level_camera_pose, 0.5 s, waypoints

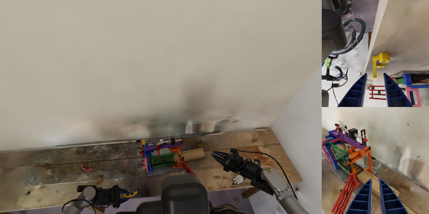R 284 933 421, -72 32 61, 64 0 76, 12. L -243 1163 256, 68 70 20, -28 0 96, 29. Camera 1203, -2 76 65, 100 3 0
R571733355428532561564500576012 L439791314568570520472500596029

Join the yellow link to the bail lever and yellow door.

R571733355428532561565500576012 L441792314568570520472499596030
